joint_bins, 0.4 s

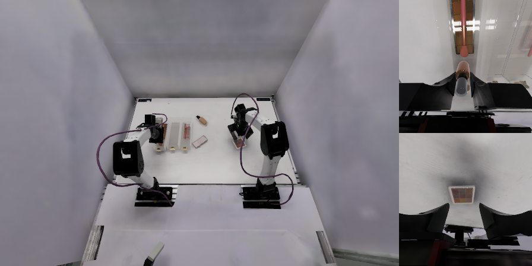R joints 13 113 82 -55 0 -6, 339 -229 52, 9 1 -100, 33 -94 2, 81. L joints 3 93 54 -28 2 4, 327 316 53, 42 -1 -91, -3 -100 0, 34. Camera -196 25 966, 54 2 -84, 0 -100 -2

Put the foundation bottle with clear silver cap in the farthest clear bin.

128 131 125 127 128 127 255 128 128 128 129 129 130 145
